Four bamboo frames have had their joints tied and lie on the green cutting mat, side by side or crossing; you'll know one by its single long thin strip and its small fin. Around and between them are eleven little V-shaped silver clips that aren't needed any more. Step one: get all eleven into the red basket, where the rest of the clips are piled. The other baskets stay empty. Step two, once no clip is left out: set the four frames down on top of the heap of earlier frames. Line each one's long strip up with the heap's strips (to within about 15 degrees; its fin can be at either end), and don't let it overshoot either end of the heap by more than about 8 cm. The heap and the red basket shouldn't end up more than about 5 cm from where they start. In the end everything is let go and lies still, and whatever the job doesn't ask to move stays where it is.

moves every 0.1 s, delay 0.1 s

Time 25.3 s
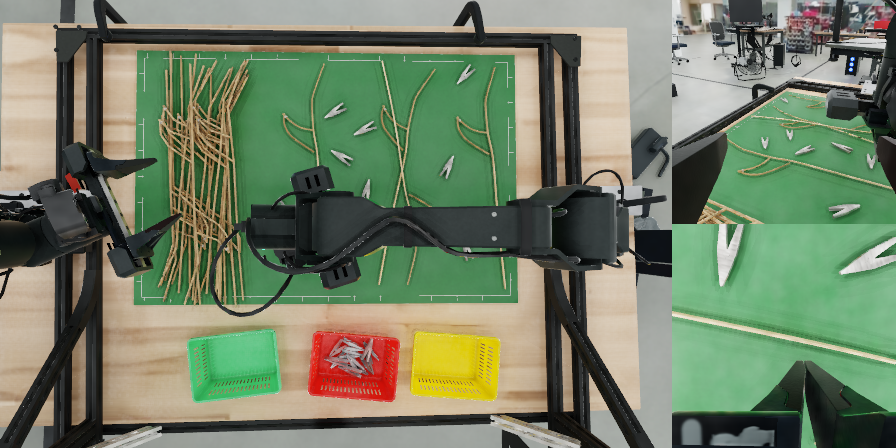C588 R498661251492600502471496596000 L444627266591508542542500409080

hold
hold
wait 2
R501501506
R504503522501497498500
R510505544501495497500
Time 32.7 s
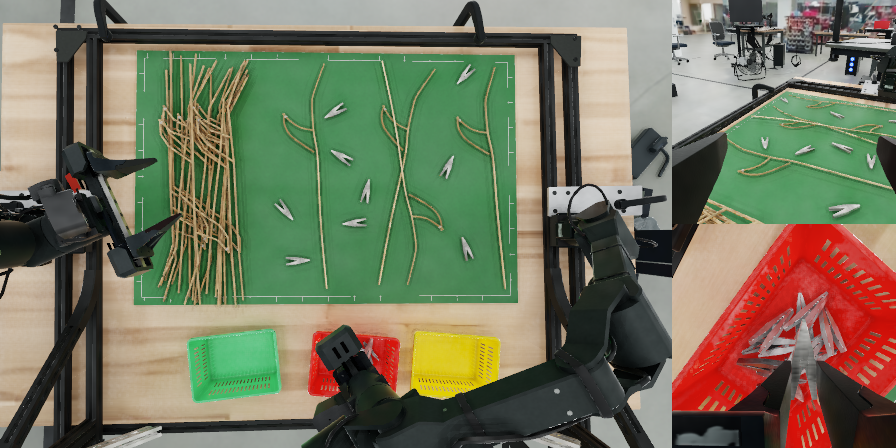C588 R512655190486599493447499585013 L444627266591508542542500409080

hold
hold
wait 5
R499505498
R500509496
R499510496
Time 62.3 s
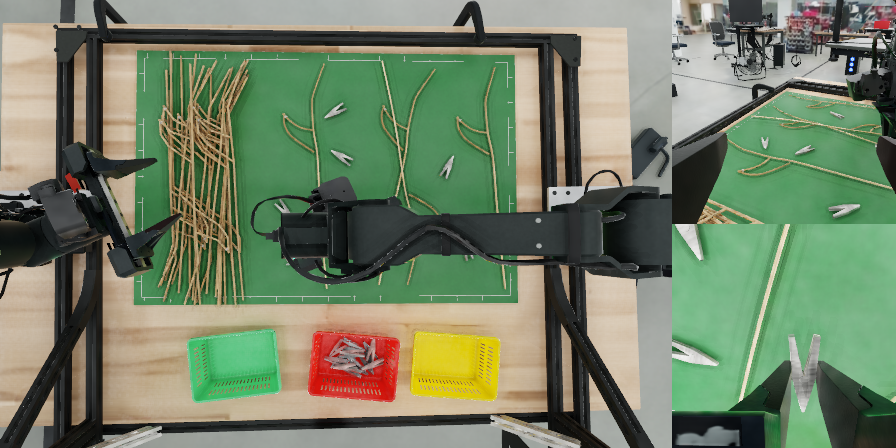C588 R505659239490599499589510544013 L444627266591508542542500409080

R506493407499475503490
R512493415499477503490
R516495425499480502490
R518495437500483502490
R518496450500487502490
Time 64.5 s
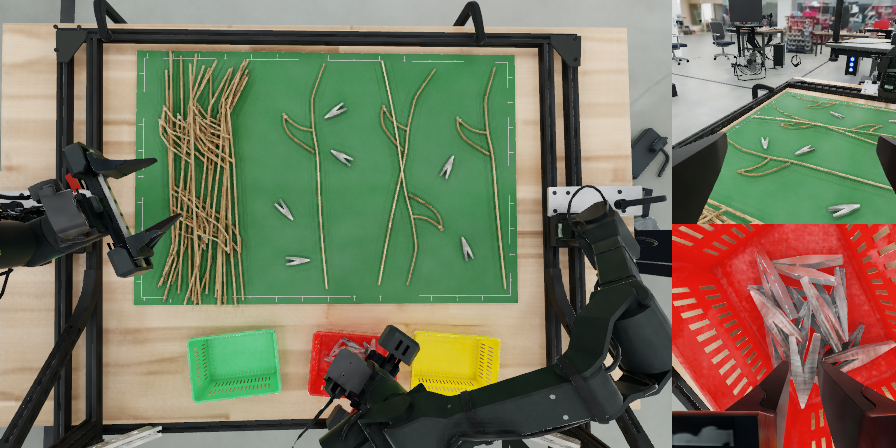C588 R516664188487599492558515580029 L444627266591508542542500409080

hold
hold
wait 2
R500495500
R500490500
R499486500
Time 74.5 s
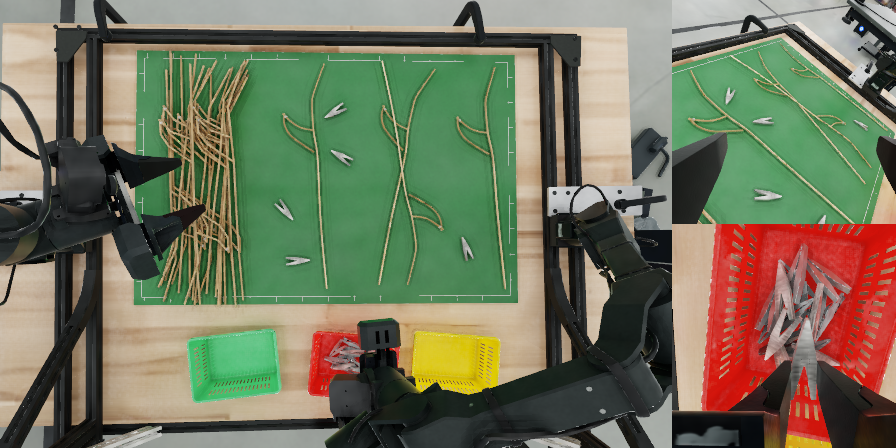C588 R518655191487599492494507600013 L460616265581547534556453432080

L534501504473488508500
L536504505472487508500
L537509507472485508500
L538514508472483508500
L537518510472481509500
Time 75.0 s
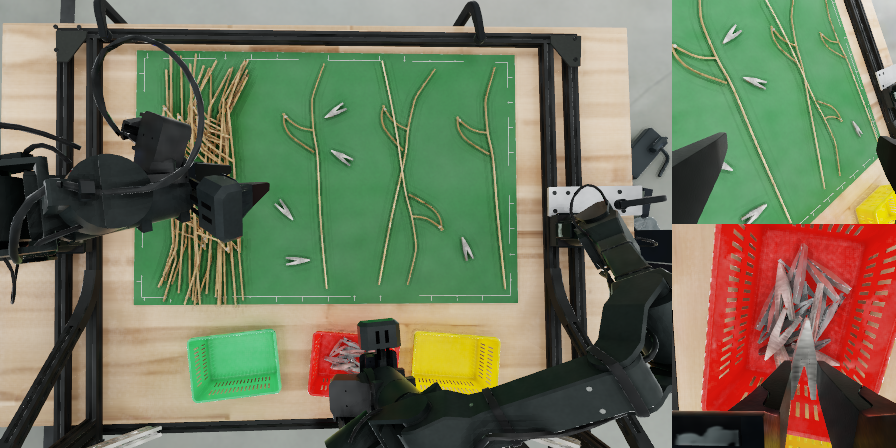C588 R518655191487599492494507600013 L478619268566571524575439475080

L536523511473480510500
L534527512474479510500
L532530513475478510500
L529533514476477510500
L526535513478477510500
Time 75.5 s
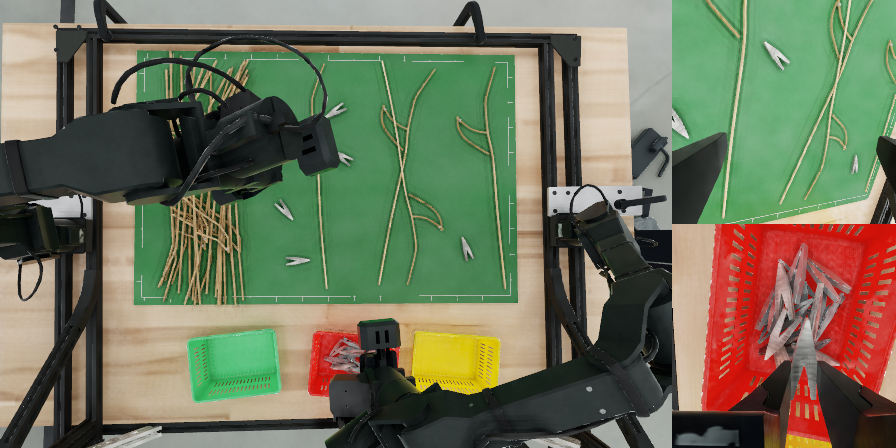C588 R518655191487599492494507600013 L494633275545589510583454532080

L522537513479478510500
L519536512481478510500
L515536512483479510500
L512534510485481509500
L509532510487482509500
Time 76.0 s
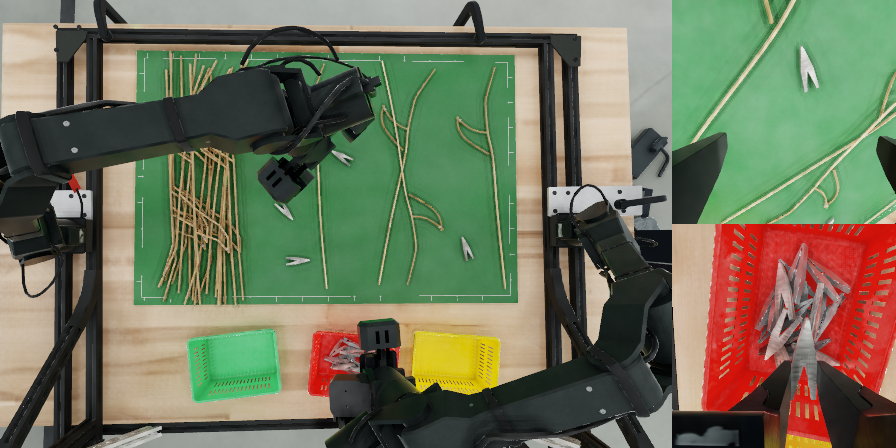C588 R518655191487599492494507600013 L503651281528596496568484572080

L507529508488484508500
L505525507490486507500
L503520505493490505500
L502514504495493504500
L501508502497496502500
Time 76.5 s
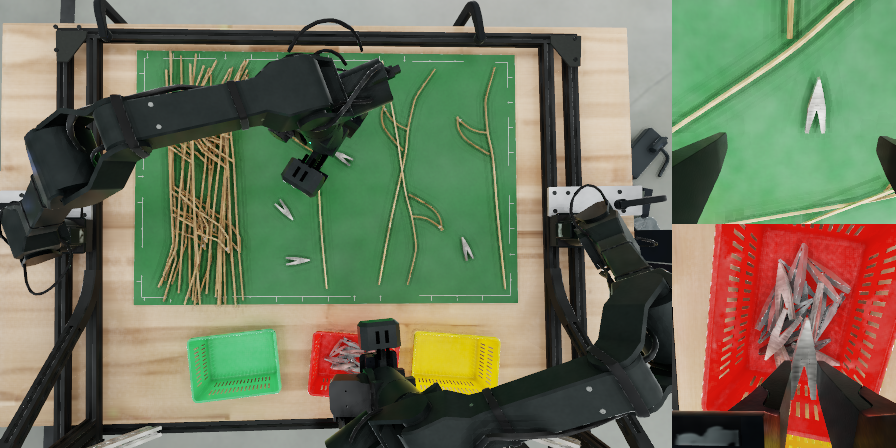C588 R518655191487599492494507600013 L505663284519597487551501586080

L500503501
hold
hold
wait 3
R499505499
R499511499500501500490
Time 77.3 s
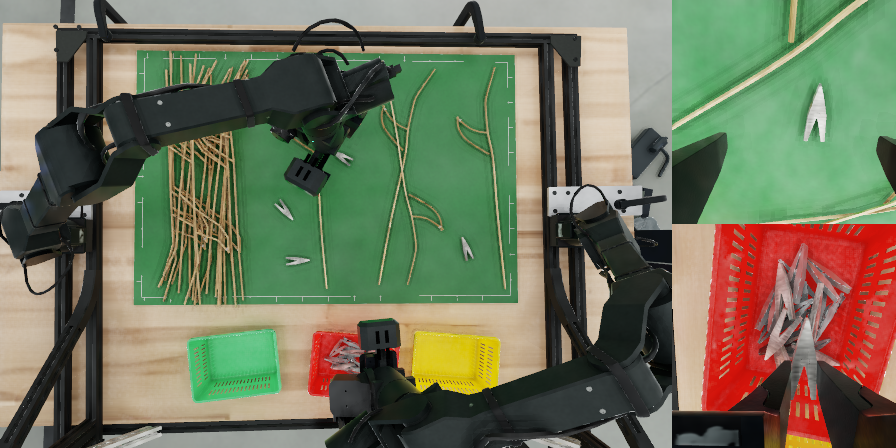C588 R518656191487599492494507600013 L505664285519597486550503587080

R500514499
R501513499
R500512499
R500512500
R500509500
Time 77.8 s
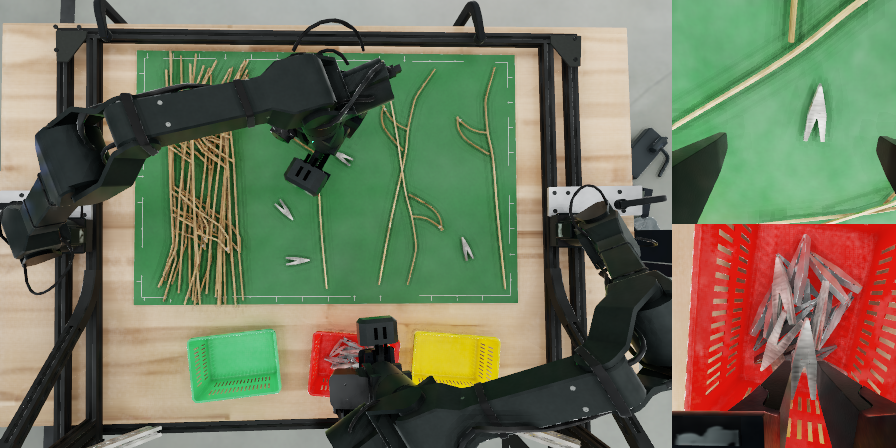C588 R519662191487599492494507600013 L505664285519597486550503587080

R500504500500500500520
R500500499500500500520
R500499499500500500516
hold
hold
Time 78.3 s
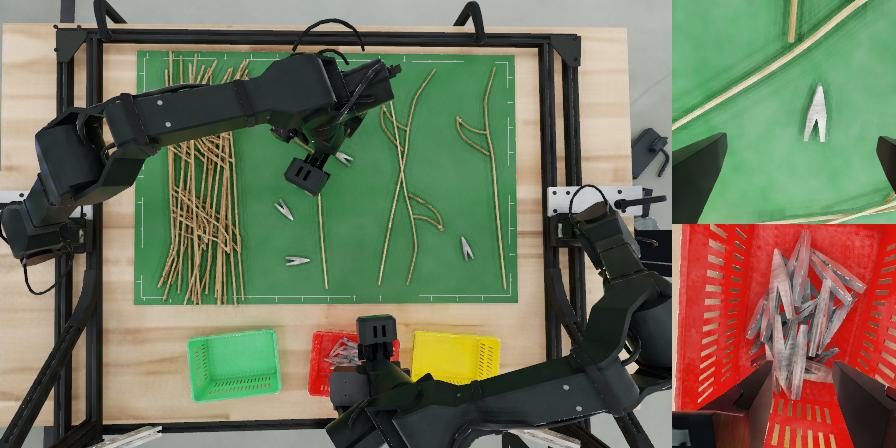C588 R519664191487599492494507600031 L505664285519597486550503587080

hold
hold
R500495500
R499490500
R500488500
R500487500
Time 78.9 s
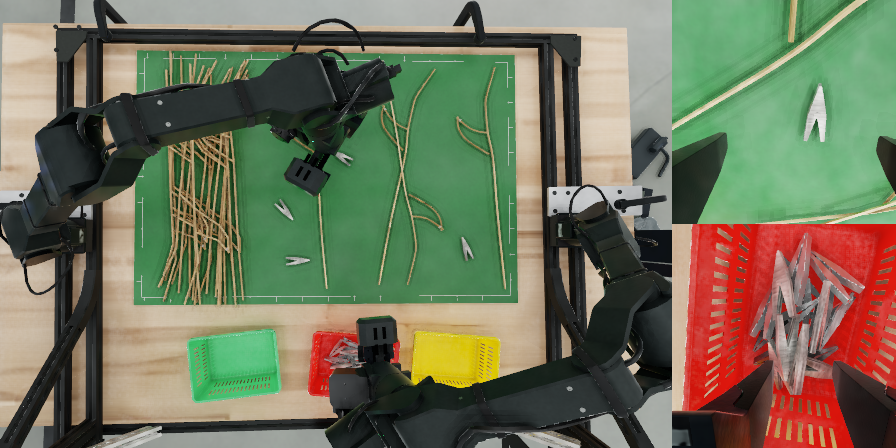C588 R518661191487599492494507600031 L505664285519597486550503587080

R500488500
R500488500
R500487500
R500487500
R500492500
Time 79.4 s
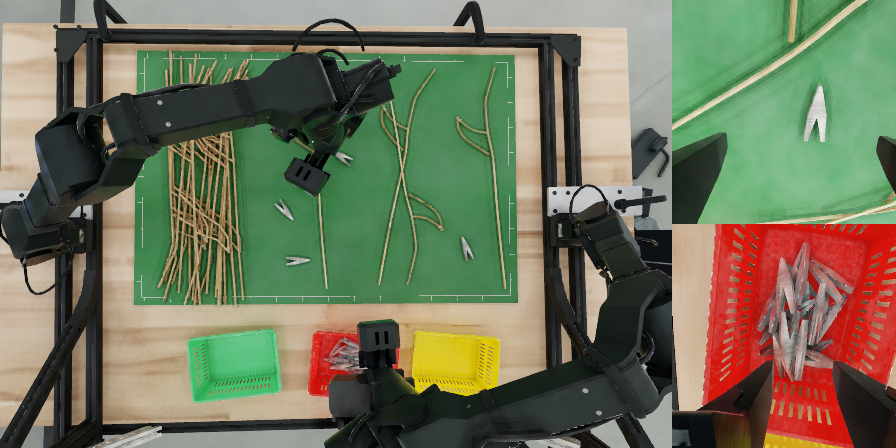C588 R518655191487599492494507600031 L505664285519597486550503587080

R500497500
hold
hold
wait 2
L501500503498499497500
L500503508494500492500
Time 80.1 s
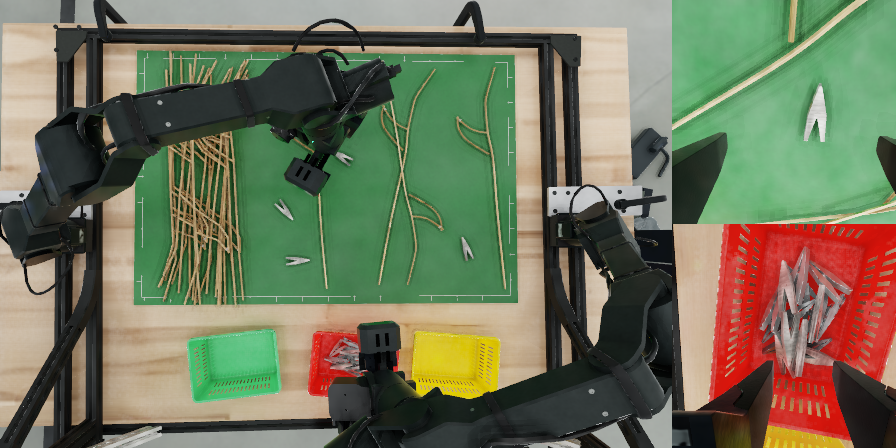C588 R518654191487599492494507600031 L505664285520597485550503587080

L500503510494500490500
L500501506497500494500
hold
hold
hold
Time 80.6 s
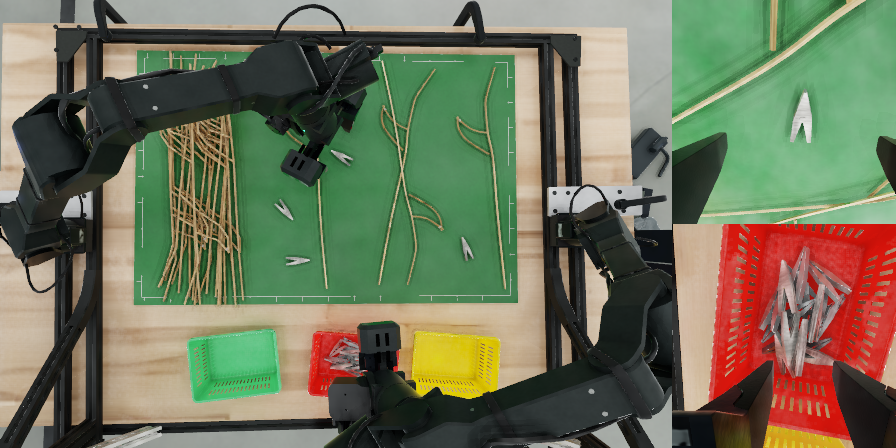C588 R518654191487599492494507600031 L505664287528594480549504587080

hold
hold
L504502499500500500460
L508505497500500500460
L510506496500501500465
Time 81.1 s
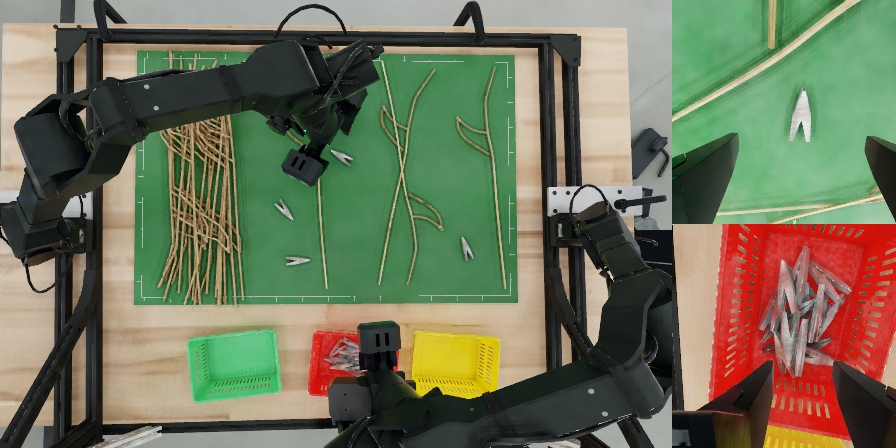C588 R518654191487599492494507600031 L506665287529594480549503587047

L509509496500501500484
L507510498500500500494
L504512498
L501512499
L500512500
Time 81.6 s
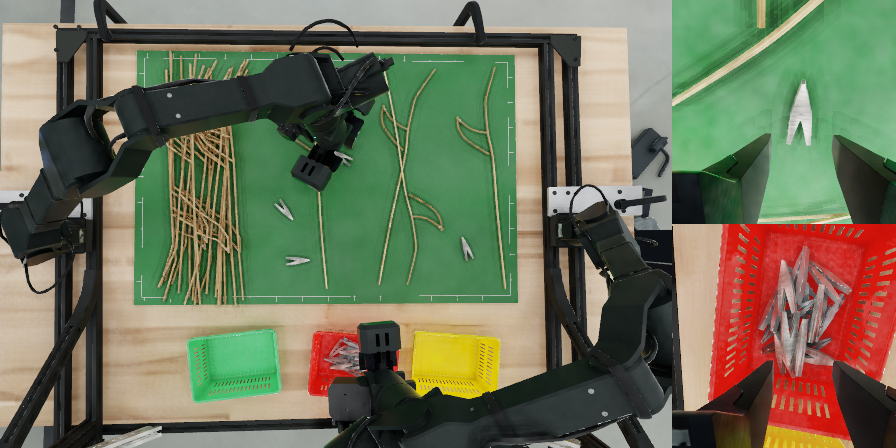C588 R518654191487599492494507600031 L509670286529594480549503587032

L500509500
L500505500500500500468
L501501499500500500468
L500501500500500500481
L500500500500500500488
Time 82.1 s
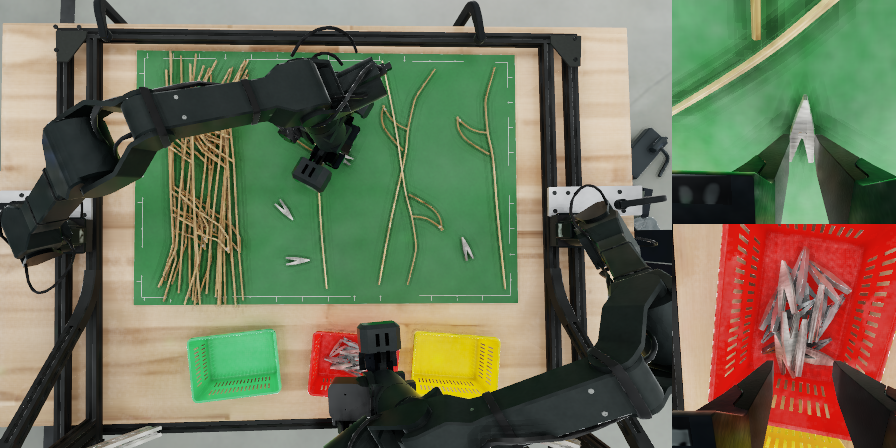C588 R518654191487599492494507600031 L509672286529594480549503587013

L500500500500500500488
L500501500500500500488
L498496501
L497492502
L496489502
L497489502
L498488502
L497488503
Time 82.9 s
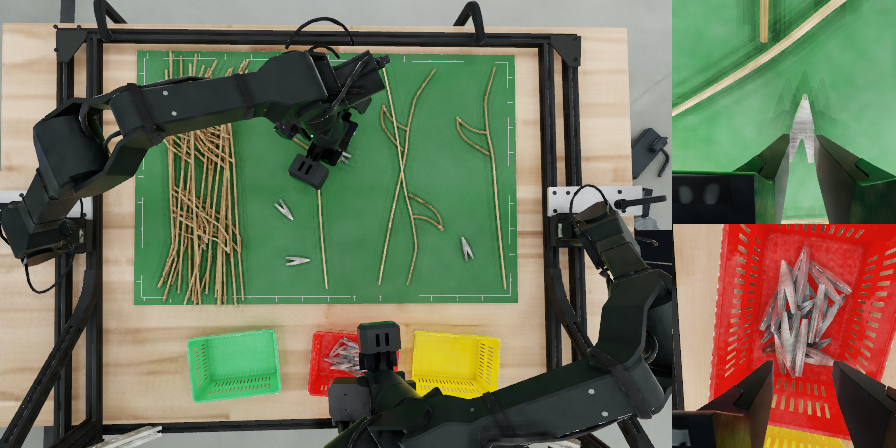C588 R518654191487599492494507600031 L507668287528594480549504587013

L497489502
L497489502
L498494501
L499497500
hold
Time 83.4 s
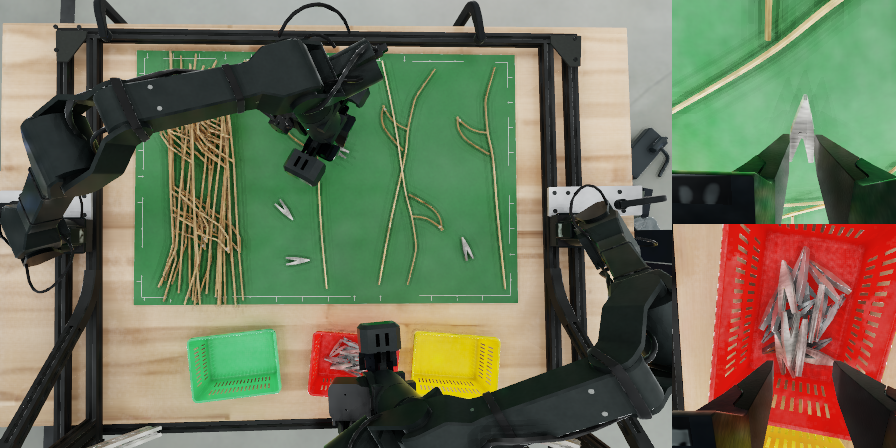C588 R518654191487599492494507600031 L506664288528594480549504587013

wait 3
R500501501
R502501503500498500500
R503500505501496500500
R503499508502493501500
R504499511502491501500
R506500514503489500500
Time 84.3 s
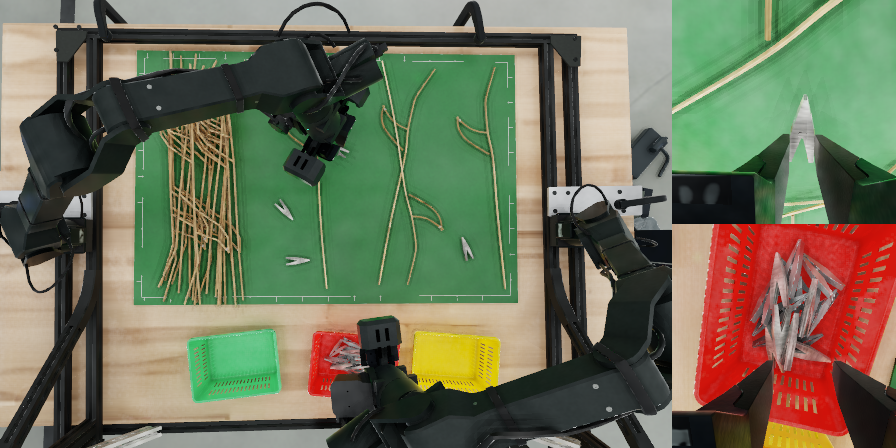C588 R520654194487599493486505599031 L506664288529594480549504587013

R506500516503487500500
R508500518503485500500
R511501520504484500500
R512501521504483500500
R513502523504482500500
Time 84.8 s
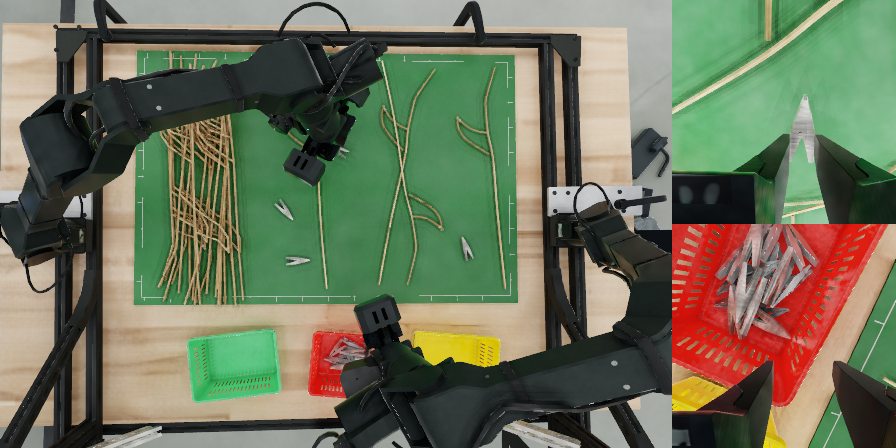C588 R524654203490599495461500592031 L506664288528594480549504587013

R514502523504480500500
R516502524504479500500
R517503524505478500500
R518504524504478500500
R519505524504477499500
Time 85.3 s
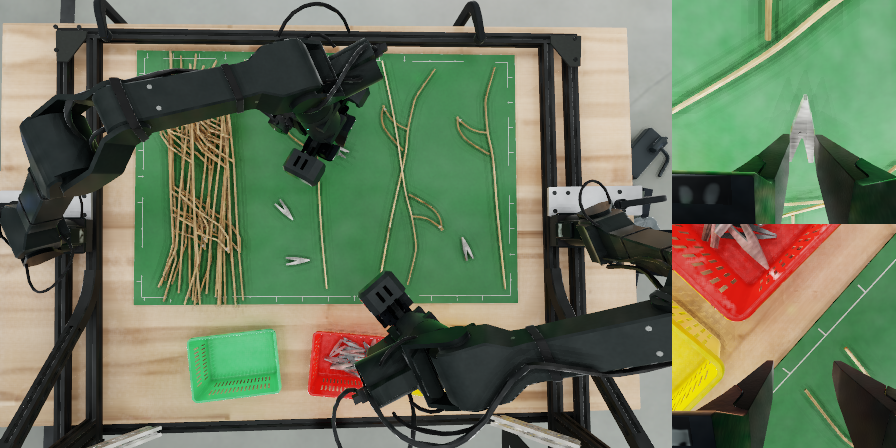C588 R533655215492600498430496571031 L506664288529594480549504587013

R521505524504477499500
R522505524504477499500
R522506523503477499500
R522507522503477498500
R523508520503477498500
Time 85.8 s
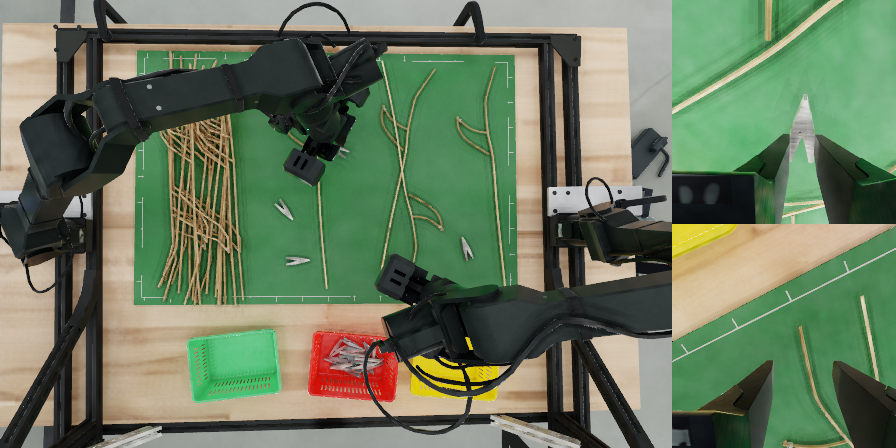C588 R544658228496600500408496538031 L506664288529594480549504587013

R523507519503477499500
R523508518502478499500
R523508517501480498500
R523508515501480498500
R521508514502481498500
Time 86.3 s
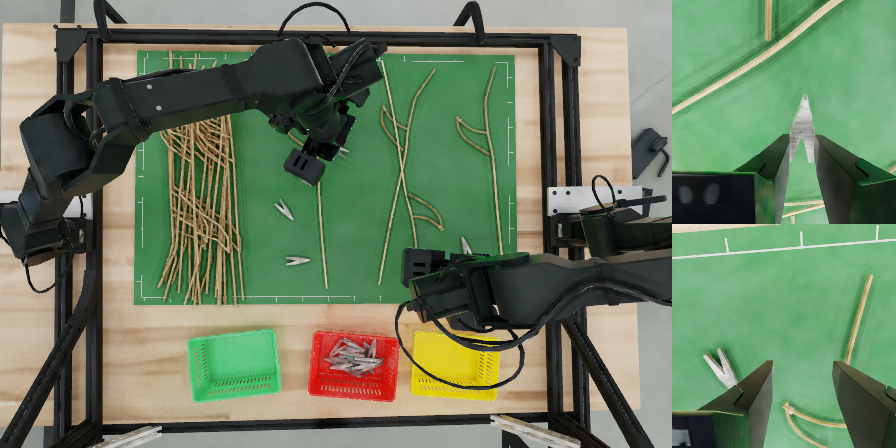C588 R555661237499600502400499502031 L506664288529594480549504587013

R520508512501483499500
R518507510501484499500
R516507509501486499500
R514506508500488499500
R512505507500490499500
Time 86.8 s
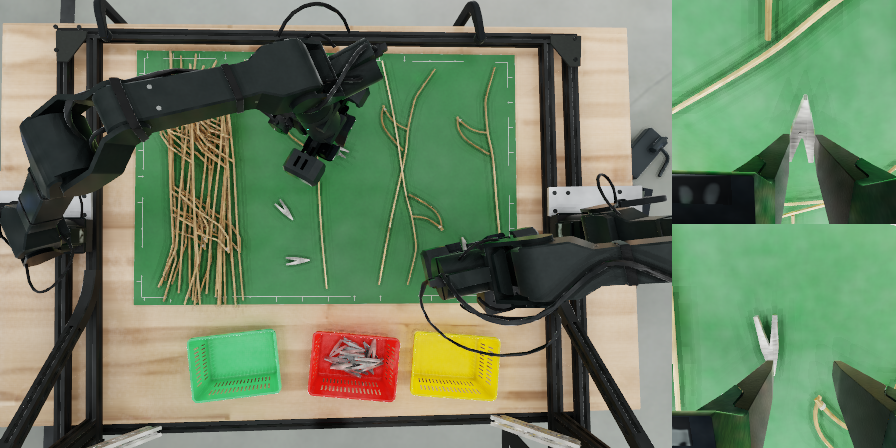C588 R564665242501600502403502475031 L506664288529594480549504587013

R510504504500491499500
R507503503500494499500
R504502502500497500500
hold
hold
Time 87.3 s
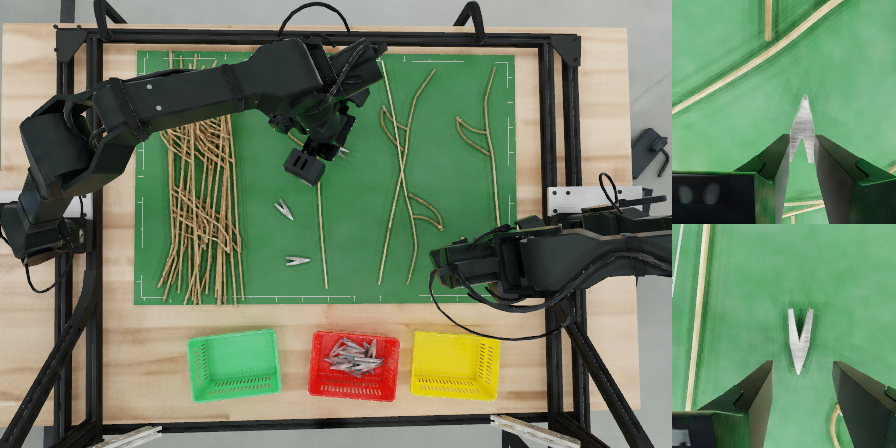C588 R567666243502600502406503467031 L506664288529594480549504587013

hold
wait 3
L502500496501503500490
L507499485503509499490
L513496468506517497490
L517494451510526496490
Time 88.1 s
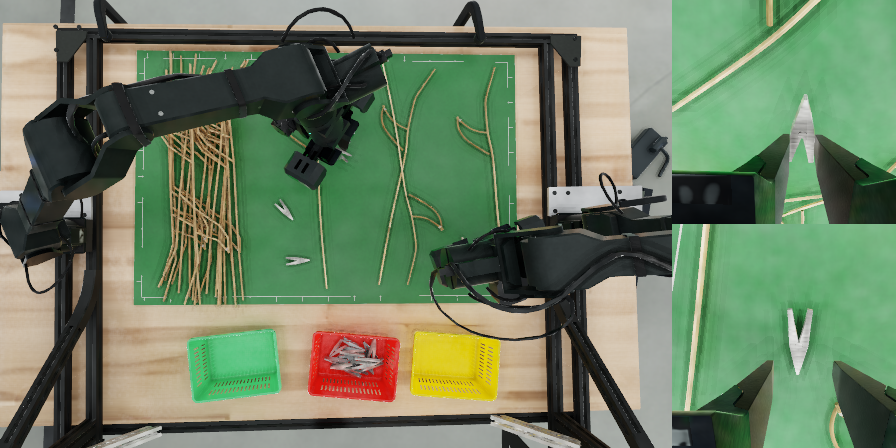C588 R567666243502600502406503467031 L509663282528594480559500581013

L518492438513533495490
L518490426514538494490
L514489417515542494490
L509488411516545493490
L503489407516546492490
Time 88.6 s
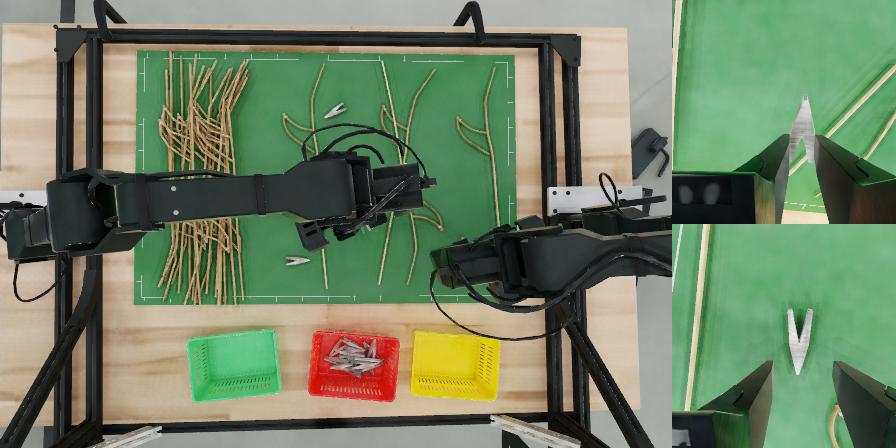C588 R567666243502600502406503467031 L517658244525595483595479522013

L497488407515545491490
L490488410514543491490
L485489418514540491490
L483489429512535492490
L483490441510529493490
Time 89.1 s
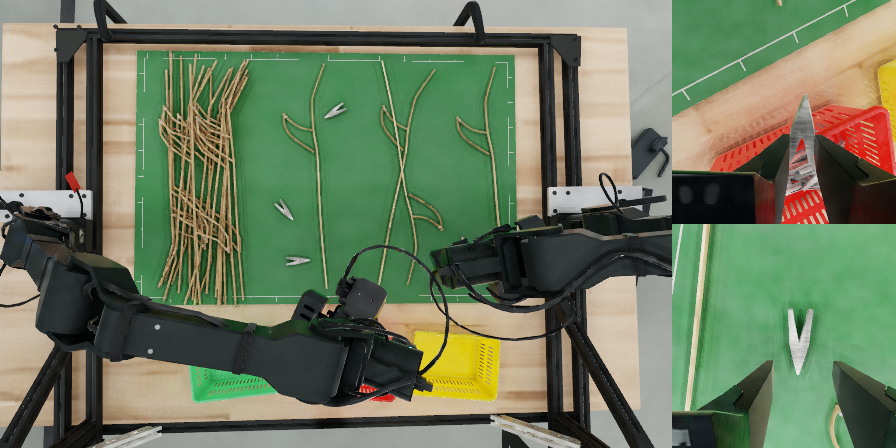C588 R567666243502600502406503467031 L513652201528595485579468447013

L485493457507521495490
L490497475504512497490
L496500491502505499490
hold
hold
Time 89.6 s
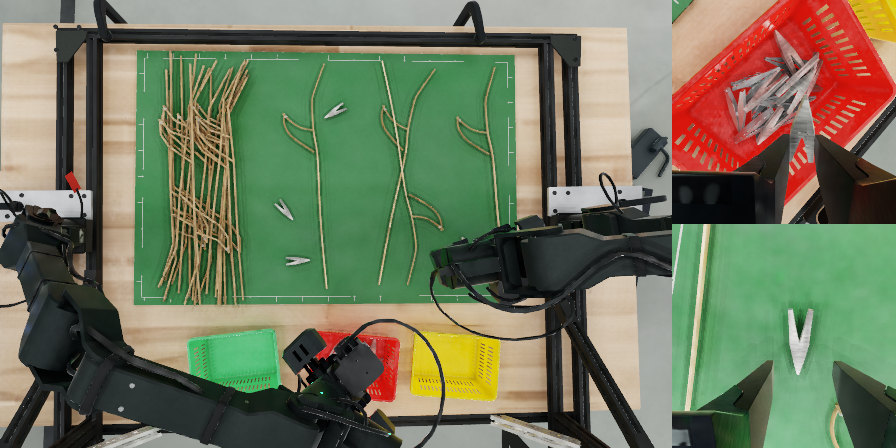C588 R567666243502600502406503467031 L509650190530594485565469431013

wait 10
R501503497 L500505500
R502506495 L500510499
R502508496 L500512500
R501509497 L500511500
R501510498 L500511500
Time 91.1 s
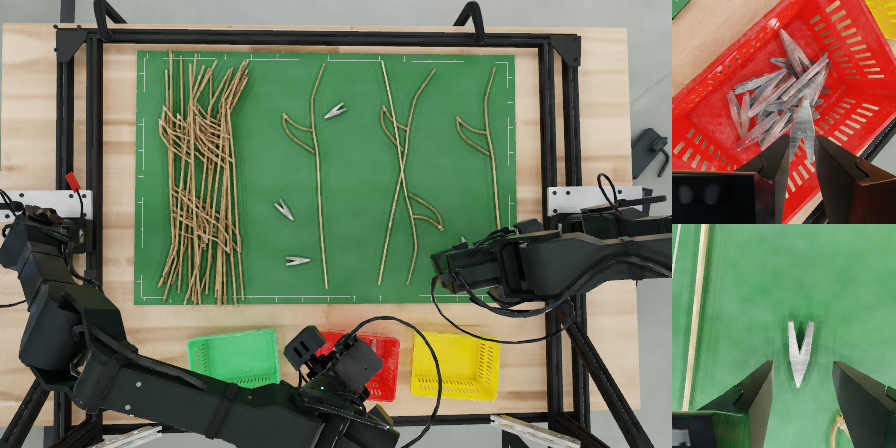C588 R568669242502600502406503466031 L509655190529595486565469430012

R501510499 L500511499
R501510500 L500511500
R501510500 L500511500
R499506500 L500508500
R500503500500501499468 L500503500499500500520
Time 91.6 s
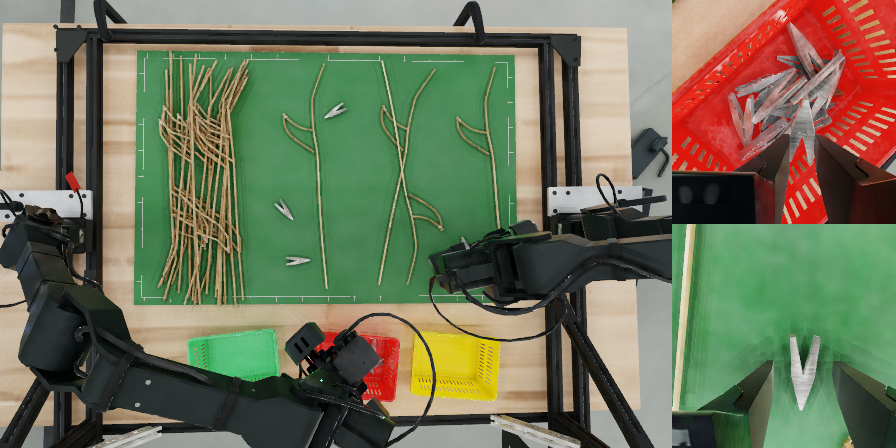C588 R568673242502600502406502466031 L508660190529594486565469430012

R500501500500501500468 L500500500499500500520
R499500500500500500481 L500500500500500500516
R500500500500500500488
R499500500500500500488
R500500500500500500488
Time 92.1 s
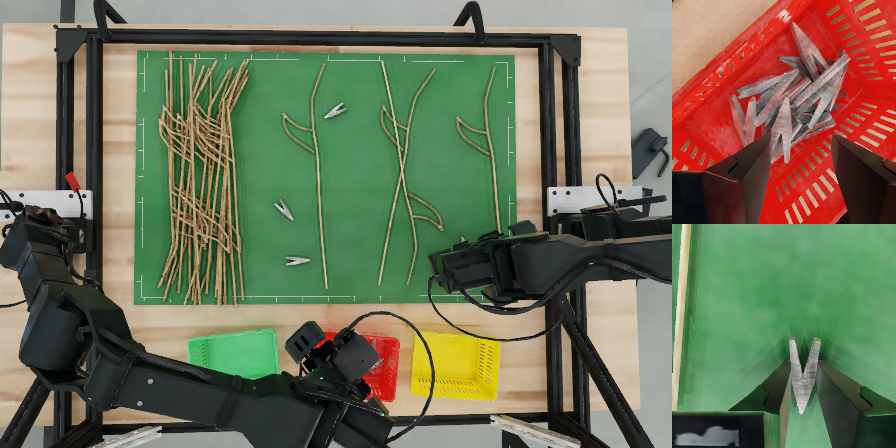C588 R568673242502600502406503467013 L508660190529594486565469430031

hold
R500494500 L500494500
R501489500 L500489500
R499485500 L500487500
R500485500 L500487500
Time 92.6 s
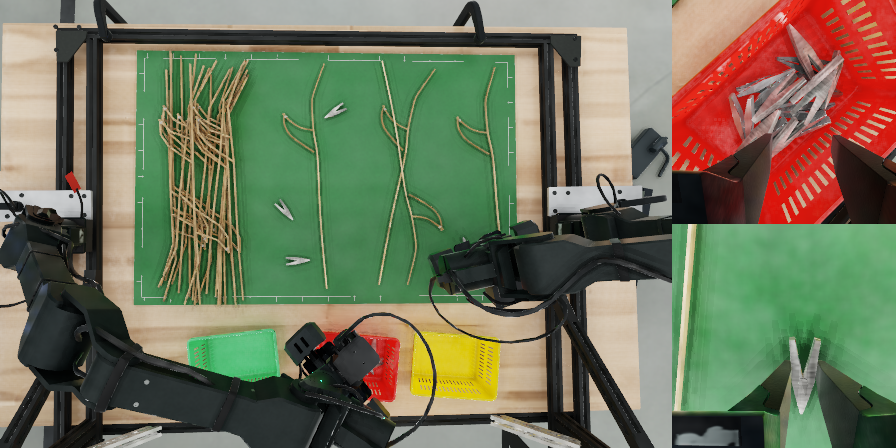C588 R568670242502600502406503467013 L509657190529594486565469430031

R499485500 L500487500
R500486500 L500487500
R500491500 L500493500
R499497500
R499500500
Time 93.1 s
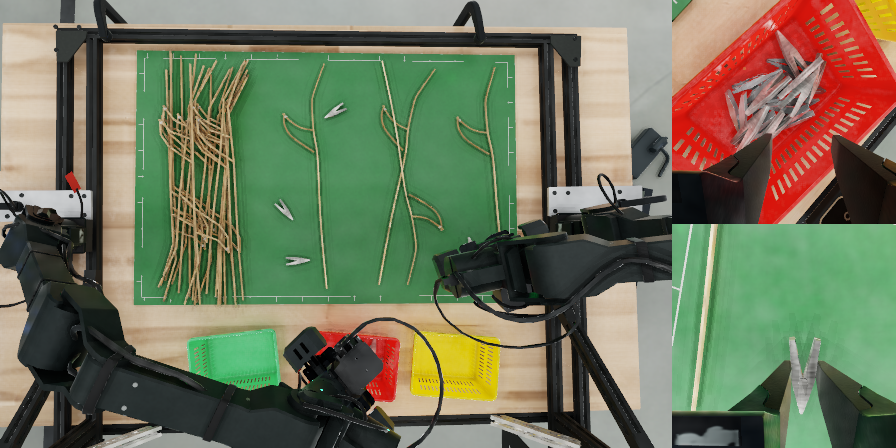C588 R568665242502600503406503467013 L509652190530594485565469431031

hold
hold
hold
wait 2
L501500504
L507501516501501499500
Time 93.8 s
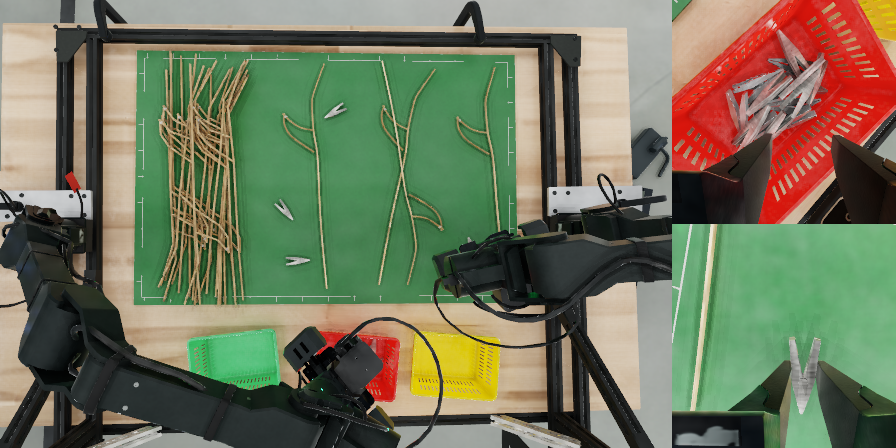C588 R568665242502600502406503467013 L509653190529595486565469431031

L513504533503501499500
L518504550505502499500
L519506564507503499500
L519508577508503499500
L516510587509503499500
